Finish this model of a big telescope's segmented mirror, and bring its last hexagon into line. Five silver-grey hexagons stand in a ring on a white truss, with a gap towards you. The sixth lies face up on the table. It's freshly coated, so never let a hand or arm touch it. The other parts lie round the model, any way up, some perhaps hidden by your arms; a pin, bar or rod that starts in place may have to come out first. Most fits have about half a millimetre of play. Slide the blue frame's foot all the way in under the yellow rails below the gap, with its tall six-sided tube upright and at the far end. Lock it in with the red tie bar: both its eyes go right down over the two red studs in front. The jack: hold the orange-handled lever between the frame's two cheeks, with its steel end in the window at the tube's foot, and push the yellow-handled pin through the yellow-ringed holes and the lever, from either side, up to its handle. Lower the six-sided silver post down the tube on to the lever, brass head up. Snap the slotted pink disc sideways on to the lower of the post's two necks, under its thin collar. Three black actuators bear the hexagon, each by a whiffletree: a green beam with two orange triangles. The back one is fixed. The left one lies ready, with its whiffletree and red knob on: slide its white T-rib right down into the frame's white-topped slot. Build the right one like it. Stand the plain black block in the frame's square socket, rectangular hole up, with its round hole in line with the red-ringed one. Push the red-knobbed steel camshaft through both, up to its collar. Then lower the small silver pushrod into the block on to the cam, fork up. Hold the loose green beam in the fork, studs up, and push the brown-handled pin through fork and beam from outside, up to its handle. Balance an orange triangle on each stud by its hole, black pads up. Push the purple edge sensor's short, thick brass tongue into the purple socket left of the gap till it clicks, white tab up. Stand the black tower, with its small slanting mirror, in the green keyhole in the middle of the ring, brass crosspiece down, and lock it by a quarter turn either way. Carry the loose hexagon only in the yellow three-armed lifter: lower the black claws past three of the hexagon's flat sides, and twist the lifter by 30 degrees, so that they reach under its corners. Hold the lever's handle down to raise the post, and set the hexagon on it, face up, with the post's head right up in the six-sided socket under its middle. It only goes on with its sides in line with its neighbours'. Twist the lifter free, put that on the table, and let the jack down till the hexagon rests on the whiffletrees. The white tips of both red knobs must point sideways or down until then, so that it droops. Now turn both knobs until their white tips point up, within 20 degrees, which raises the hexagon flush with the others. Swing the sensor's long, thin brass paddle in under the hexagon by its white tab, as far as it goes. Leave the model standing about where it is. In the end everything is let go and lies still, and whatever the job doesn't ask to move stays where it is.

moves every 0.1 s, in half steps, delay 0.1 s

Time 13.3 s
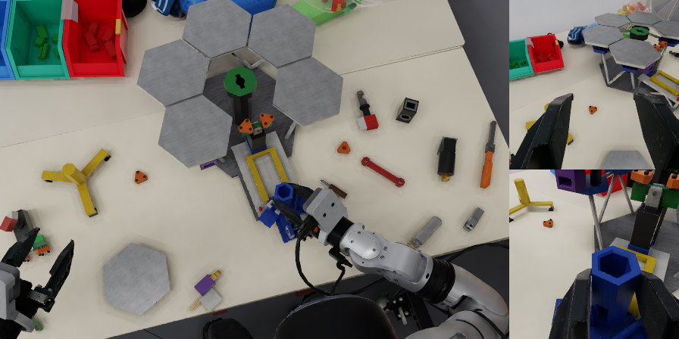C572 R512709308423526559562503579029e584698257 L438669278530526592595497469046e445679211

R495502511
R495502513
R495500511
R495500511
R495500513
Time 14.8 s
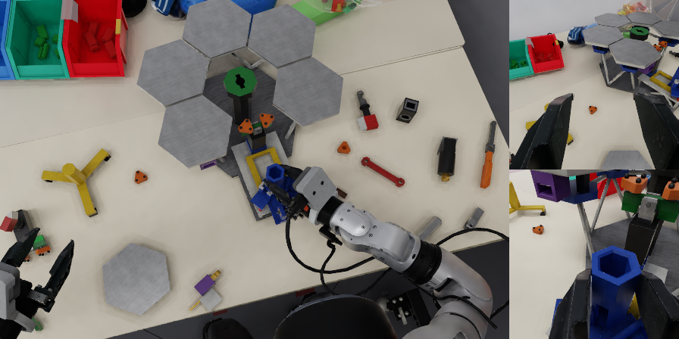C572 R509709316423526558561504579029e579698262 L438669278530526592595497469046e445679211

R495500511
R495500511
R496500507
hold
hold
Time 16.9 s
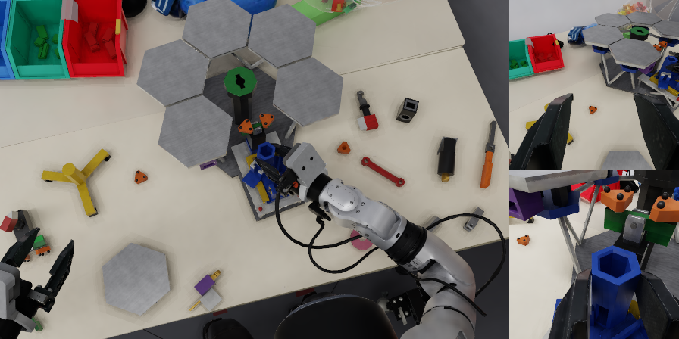C572 R505709325423526559562504579029e573697268 L438669278530526592595497469046e445679211

R496500507
R496500507
R499500506
R500500500
hold
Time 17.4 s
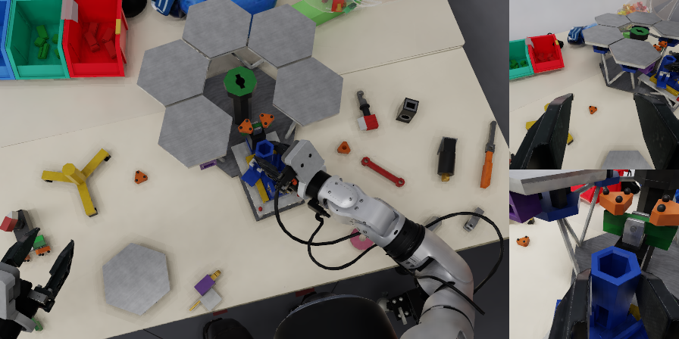C572 R504709326423526558561504579029e573697269 L438669278530526592595497469046e445679211

R500500498
hold
R500500498500500500514
R500500498500498500506
hold
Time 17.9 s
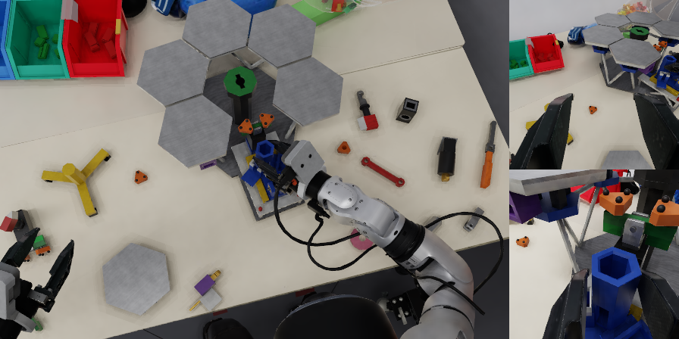C572 R504709326423526558561504579038e573697268 L438669278530526592595497469046e445679211

hold
hold
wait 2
R517496488
R535490476
R534486469505498495500
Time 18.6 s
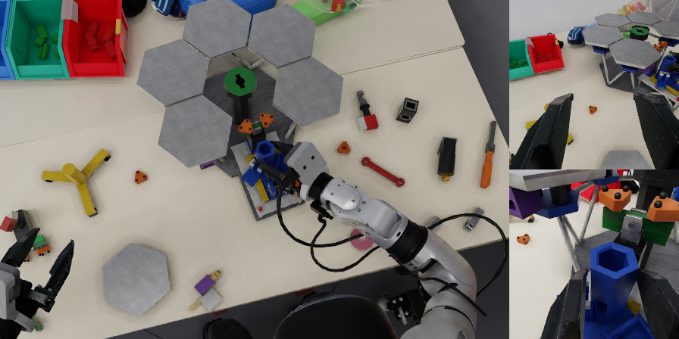C572 R509709323423527558561502579035e576696267 L438669278530526592595497469046e445679211

R522482470513494491500
R510486476523488483492
R505492481528486476492
R500498482529484472500
R500498484529482472500
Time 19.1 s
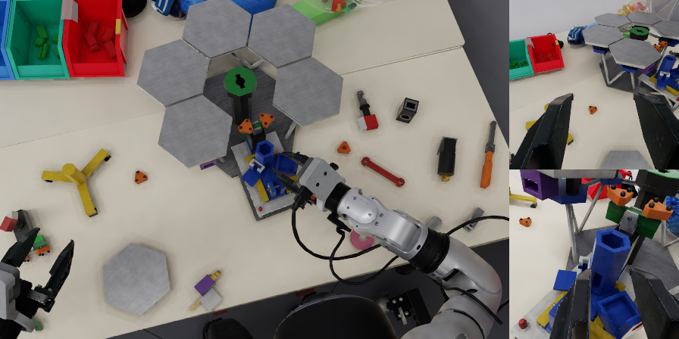C572 R511705319422528556552479583028e582692266 L438669278530526592595497469046e445679211

R502500484530482470500
R500500484530482470500
R498498483530482470500
R502500484528482470500
R504502484526480469500
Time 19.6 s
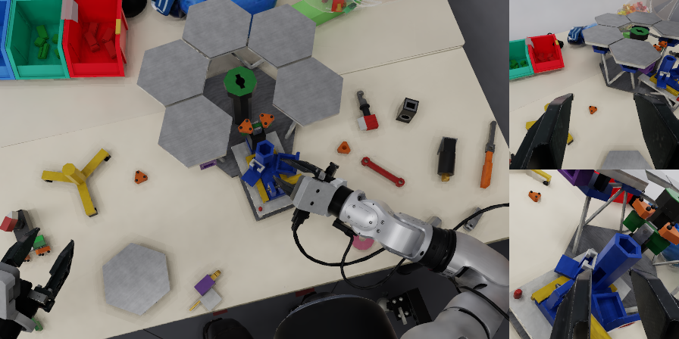C572 R511703317421533552534453581028e585687268 L438669278530526592595497469046e445679211

R502502484526480469500
R500502484526480469500
R502504482526480469500
R504504483524480469500
R504504484525480467500
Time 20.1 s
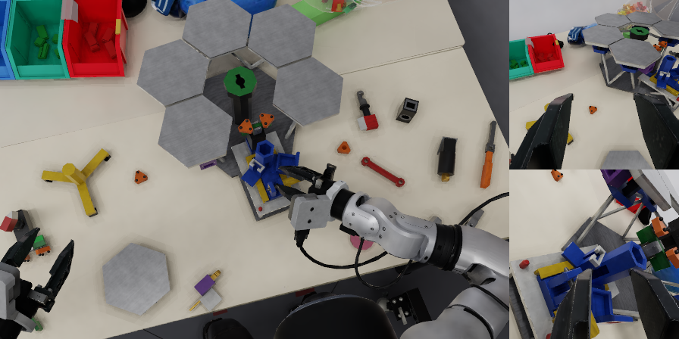C572 R511702313422541546508433574028e586681270 L438669278530526592595497469046e445679211

R502504484524480469500
R502506484524480469500
R502504484524480469500
R501504486525480467500
R503506486524478469500
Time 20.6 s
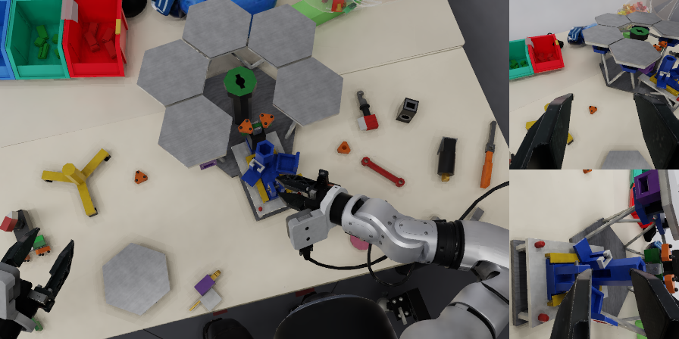C572 R509700308425552541476421557028e586675272 L438669278530526592595497469046e445679211

R503508488524478469500
R501506488524476469500
R499506487524476471500
R500508490524476471500
R500510492524474471500
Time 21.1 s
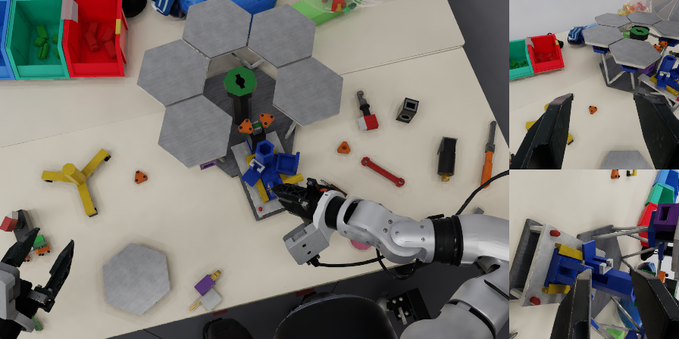C572 R507700304429560537452421537028e585671274 L438669278530526592595497469046e445679211

R499508494523474473500
R501510496523474473500
R502510500523474473500
R501510502523472473500
R501512504521472472500
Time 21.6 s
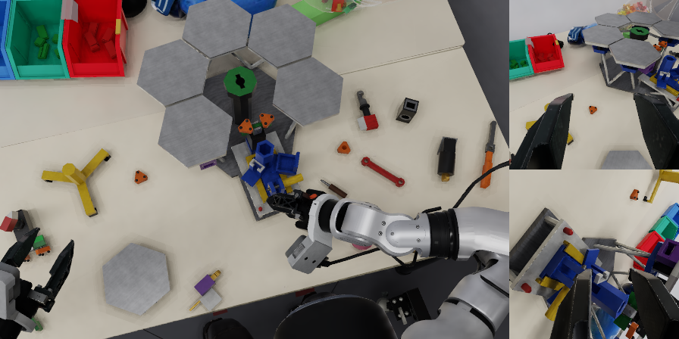C572 R505701300435569532429430507028e582667277 L438669278530526592595497469046e445679211

R501512502521472472500
R503512505519472472500
R504510507519472472500
R506510508519472472500
R508510508519474472500
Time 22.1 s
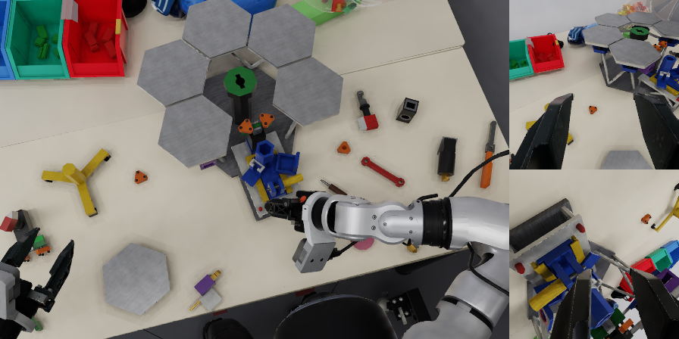C572 R504703298443577528418447479028e579663279 L438669278530526592595497469046e445679211

R508510510520474470500
R508508510520474470500
R510508511518474469500
R510508511518476469500
R510506511518476469500
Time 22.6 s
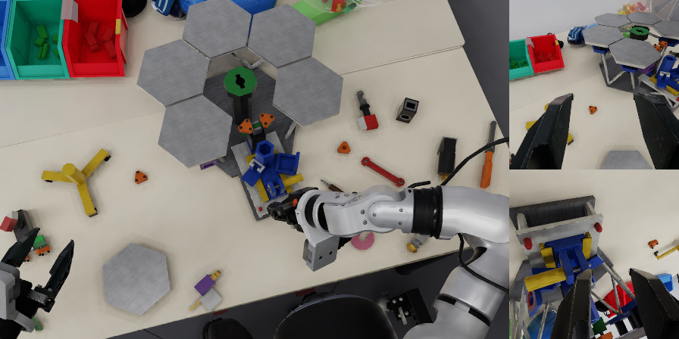C572 R505705297453584528416468456028e575660281 L438669278530526592595497469046e445679211

R510504509518476469500
R510502509518476469500
R510502509518476467500
R510502509520476468500
R510500509520476470500
